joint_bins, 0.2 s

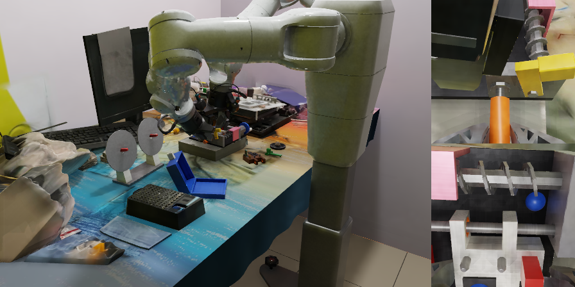R joints -153 86 127 -97 9 -9 37, 422 -12 78, 18 0 -98, 2 100 1, 59. L joints -4 -41 34 -96 -56 6 -36, 391 61 68, -1 -66 -75, -100 2 0, 12. Camera -335 999 522, 55 -75 -36, -81 -59 -1

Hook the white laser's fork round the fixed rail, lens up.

128 128 128 128 128 128 128 189 128 128 128 128 128 128 128 71
